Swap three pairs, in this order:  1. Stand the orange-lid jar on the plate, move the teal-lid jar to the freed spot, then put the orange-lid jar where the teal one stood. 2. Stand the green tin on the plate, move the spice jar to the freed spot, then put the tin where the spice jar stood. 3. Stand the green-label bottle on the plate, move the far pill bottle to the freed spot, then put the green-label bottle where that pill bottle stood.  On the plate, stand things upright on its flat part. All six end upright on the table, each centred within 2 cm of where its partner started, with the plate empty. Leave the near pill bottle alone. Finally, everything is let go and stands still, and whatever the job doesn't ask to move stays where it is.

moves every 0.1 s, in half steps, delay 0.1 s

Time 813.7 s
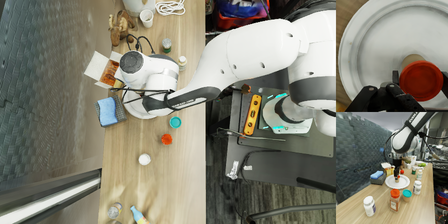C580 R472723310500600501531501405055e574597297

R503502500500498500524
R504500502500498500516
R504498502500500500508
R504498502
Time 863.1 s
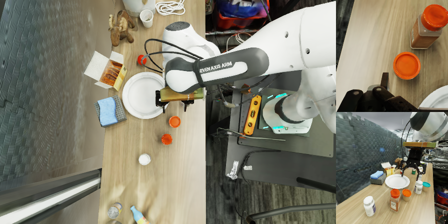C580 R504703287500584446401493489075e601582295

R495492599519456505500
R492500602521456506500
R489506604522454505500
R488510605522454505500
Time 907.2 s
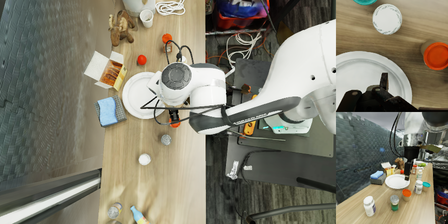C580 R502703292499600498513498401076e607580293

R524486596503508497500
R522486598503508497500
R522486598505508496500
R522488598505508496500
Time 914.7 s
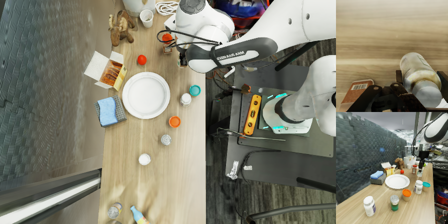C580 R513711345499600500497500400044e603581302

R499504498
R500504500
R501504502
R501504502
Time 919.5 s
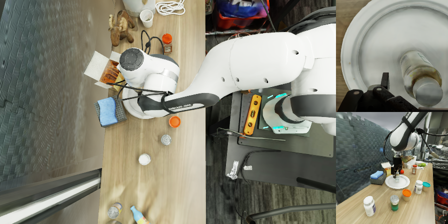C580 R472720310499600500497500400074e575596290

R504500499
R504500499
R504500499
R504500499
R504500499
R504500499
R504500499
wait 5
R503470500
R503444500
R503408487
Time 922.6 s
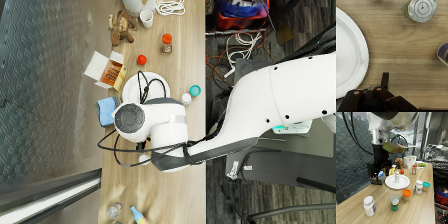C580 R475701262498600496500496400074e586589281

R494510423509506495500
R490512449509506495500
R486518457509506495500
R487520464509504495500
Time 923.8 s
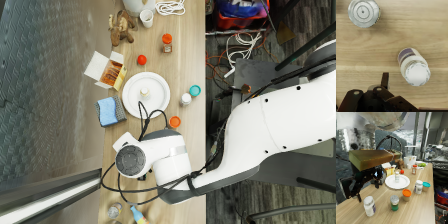C580 R477706241499600497499497400074e583593274

R482522491507504499500
R479520494507504499500
R479516496507504499500
R479512499508504501500
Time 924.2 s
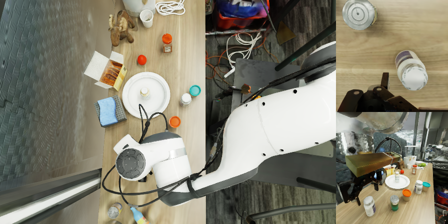C580 R477708239500600497499497400074e582594273

R480510501507504502500
R480508501507504502500
R481508502506504501500
R484510503506504501500
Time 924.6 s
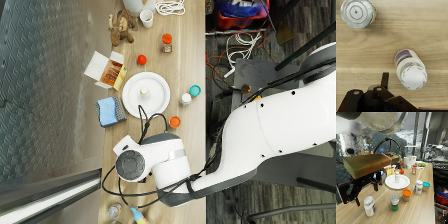C580 R477708239500600497499497400074e582594273

R487508503
R494504502
hold
R501496502
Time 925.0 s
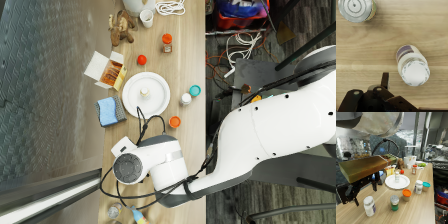C580 R474710239499600500497500400074e580596272

R505496503
R505496503
R507498505
R507498505
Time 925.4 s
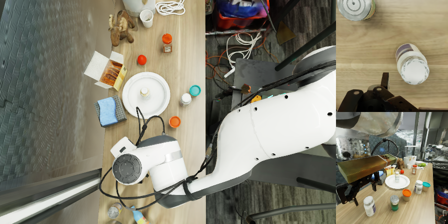C580 R474710239499600500497500400074e579596272

R505498503
R504496502
R504496499
R503496500
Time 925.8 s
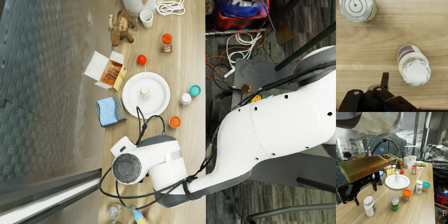C580 R474710240499600500497500400074e579596272

R502514499
R499532498
R499550498
R499566498
R496574498
R493576495
R493556495
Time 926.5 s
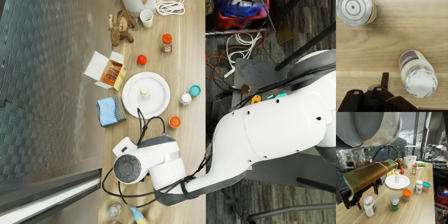C580 R475717240501600502497502400074e577598271

R492538493
R494520492495500504500
R494512492495500504500
R494510492495500504500
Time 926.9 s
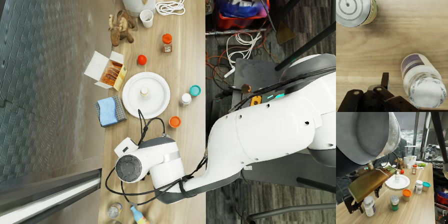C580 R475721240502600502497502400074e575600270

R494510492495500504500
R497510493495500504460
R499510493496500501460
R502508496496500501460
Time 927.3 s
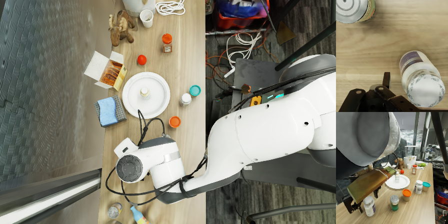C580 R474722240500600502497502400067e575600270

R502504499497500500460
R500502500497500500460
R501500502499500498460
R501488502499498498460
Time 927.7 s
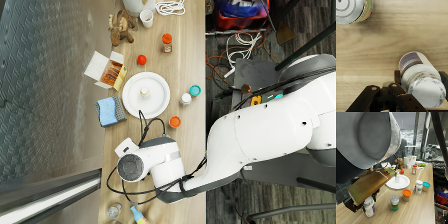C580 R474723239499600500497500400047e575601270

R503476500500498500460
R503454500
R503432500
R503436500
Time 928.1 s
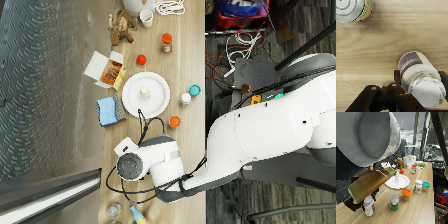C580 R473721239499600500497500400047e575600270

R507448502
R511466504
R512478506
R512484506503500495490
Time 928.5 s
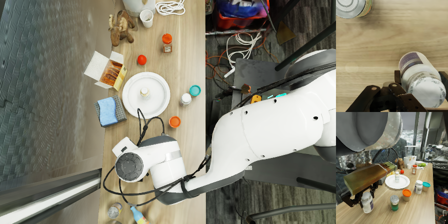C580 R473716239498600499497499400047e577598271

R508484504
R503486503
R500490503
R497496503
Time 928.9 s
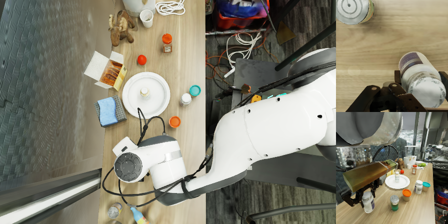C580 R474714239500600499497499400047e578597271

R497500503
R497502503
R497502503
R496502501
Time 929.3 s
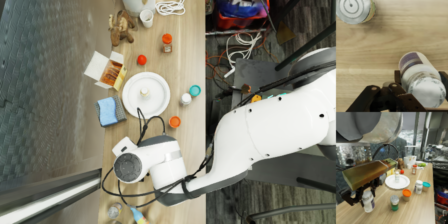C580 R474714239500600500498500400047e578597272

R497502500
R497502500
R497504500
R497504500
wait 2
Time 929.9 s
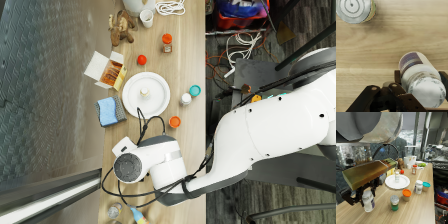C580 R474714239500600500497500400047e578597272

R499482506
R502462512
R511446532
R522434549
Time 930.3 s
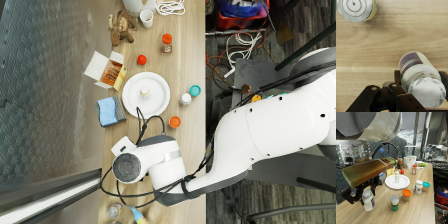C580 R474712240500600501497500400047e579597272

R533436569
R544446580
R555462590
R560474593497498500490
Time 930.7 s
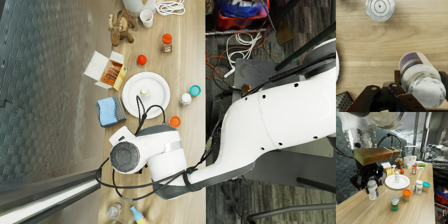C580 R474704249500600502495502400047e582593275

R561484592
R560488590
R558492587496496501490
R555494587495496504490
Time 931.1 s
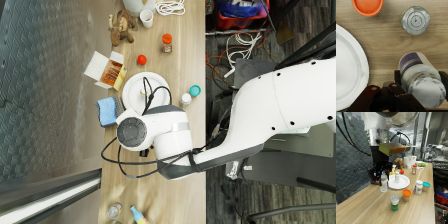C580 R480702263502600502493502400047e587589281

R552498587495496507490
R551500585495496507490
R551502585495496507490
R550502583495496507490
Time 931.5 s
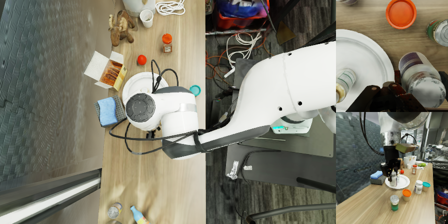C580 R485702277503600502492502400047e592586285

R547502583496496508490
R547504583496496508490
R548506582496496508490
R548506582496496508490
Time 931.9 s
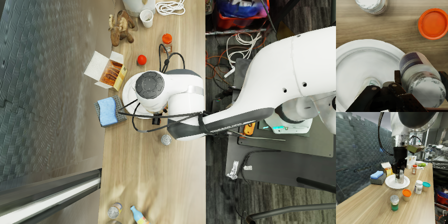C580 R491703290503600502491502400047e595584289

R547506580496496508490
R544506580496496508490
R544508580496496508490
R544508580496496508490
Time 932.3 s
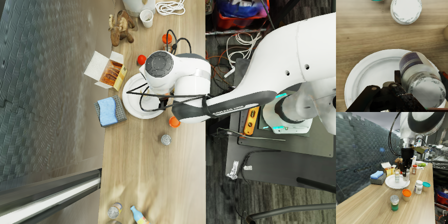C580 R496705303503600501489502401047e598583293

R544510580496496508490
R541510580496496508490
R541512580498496507490
R540512578499498508490
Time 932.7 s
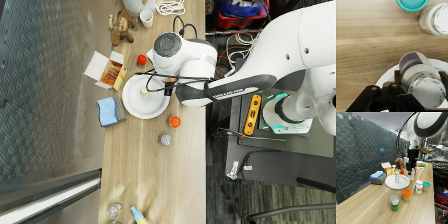C580 R501707317503600501488501401047e600582296

R539514577498498510490
R539516577498496510490
R539520577498496510490
R536522573498496510490
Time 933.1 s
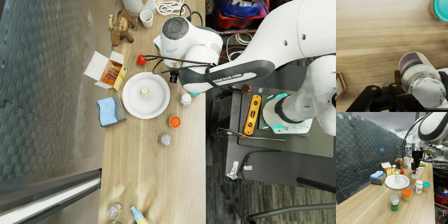C580 R505710328503600501487502401047e600582298

R526518548496496508490
R520522540496496508490
R515526534496496508490
R513532536496498508490
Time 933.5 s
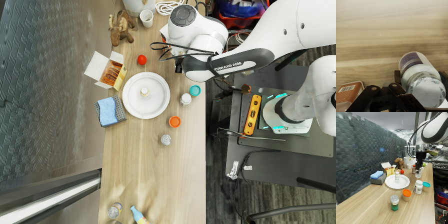C580 R511712339503600501488502401047e601582300

R509528526496498508490
R505532519496498508490
R502532509498498510490
R498532504498498510490
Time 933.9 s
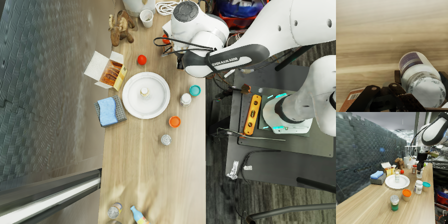C580 R513715344503600501487501401047e599583301

R500532503499498508490
R500530503498498507490
R500528503496498508490
R501526504496498508490
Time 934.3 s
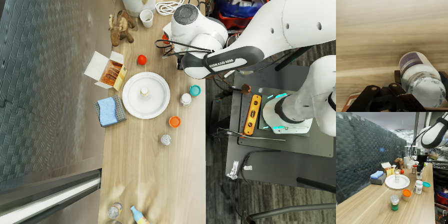C580 R513719345503600501487502401047e596584301

R498524504498496510490
R498518501498496510490
R499512498498498510490
R497508497496498508490
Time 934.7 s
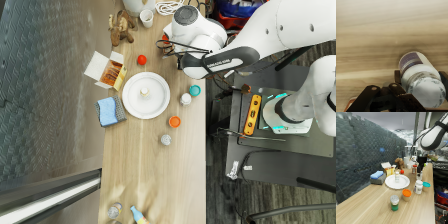C580 R513721346503600501488502401047e594585301

R499506496496498508490
R499506496496498508490
R500506497498498507490
R502504496498498504532
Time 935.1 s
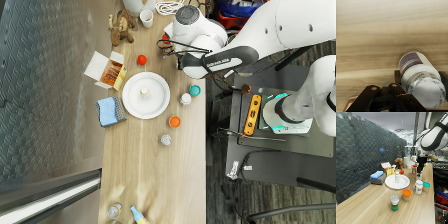C580 R513722346502600500488501401047e594585301

R502504496500500503532
R503502495498500501532
R502500496500500500524
R500496497500500500516
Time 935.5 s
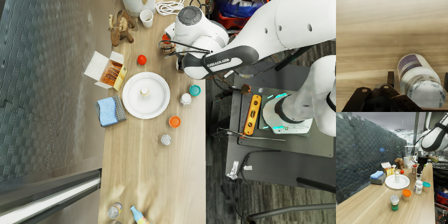C580 R513723345500600500489500401066e594585302

R498494501500500500508
R498494501
R498494501
R498494501
R498496501
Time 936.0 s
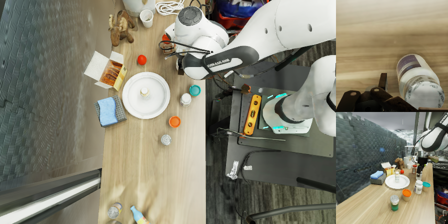C580 R513723345500600500489500401078e594585302

hold
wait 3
R501474502
R501448502
R491410489
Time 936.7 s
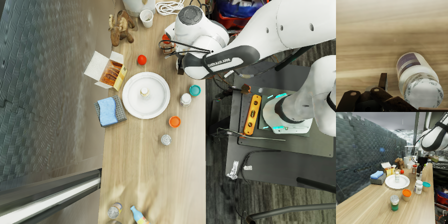C580 R513722345499600500489500401078e595584302

R482382481
R468392467
R458414454
R452448447
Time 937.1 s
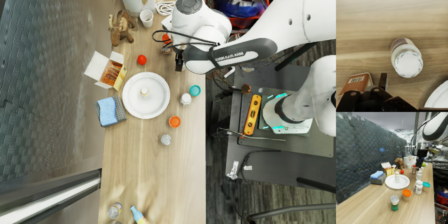C580 R508707342497600499490498401078e603581301

R445472444503502495500
R440488445505502493500
R436496446505502493500
R433502449504502492500
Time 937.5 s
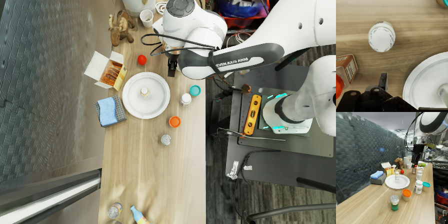C580 R501700333496600498490498401078e604581300

R428506450504504492500
R426510450504504492500
R423512446502504493500
R422516442502504493500
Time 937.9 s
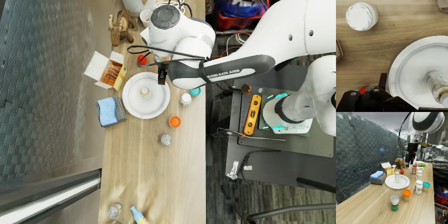C580 R492698325497600499490499400078e599582297

R422518442502504493500
R442518457501504494500
R446522462499504493500
R451524465499504493500
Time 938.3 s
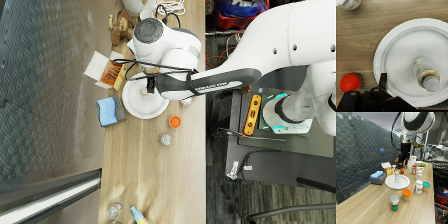C580 R484698318497600500491500400078e593585295

R451524465501504494500
R460524470501504494500
R467530472501504494500
R474532477501506494500
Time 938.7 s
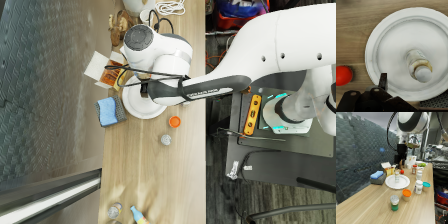C580 R478699314497600500491500400078e589587294

R476534480499506496500
R478532482499504496500
R478532482499504496500
R478532482
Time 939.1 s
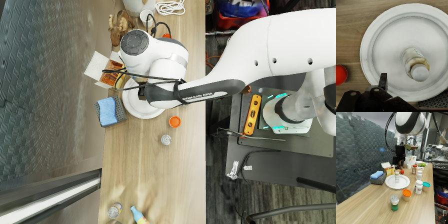C580 R476701312498600500490500400078e586588293

R476532480
R479530484
R481526487
R484522490
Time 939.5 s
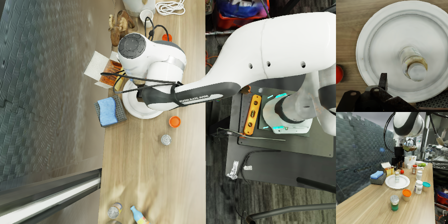C580 R475703311499600500490500400078e584590293

R485518491
R487518490
R488516492
R492512493
